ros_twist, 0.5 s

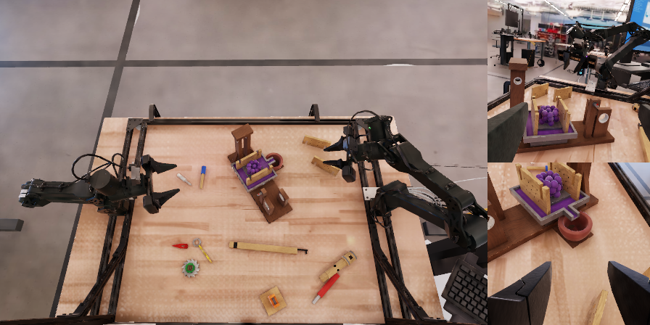R 144 -264 151, 16 82 -55, 99 -15 6, 39. L 37 226 221, 23 -97 5, -97 -23 12, 80. Camera -298 5 1043, 43 1 -90, 1 -100 -1

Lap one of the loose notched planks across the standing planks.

right_twist: {linear: {x: 0.165, y: -0.055, z: -0.070}, angular: {x: -0.69, y: 0.30, z: -0.28}}
right_gripper: {position: 0.038}
left_twist: {linear: {x: 0.000, y: 0.000, z: 0.000}, angular: {x: 0.00, y: 0.00, z: 0.00}}
left_gripper: {position: 0.080}
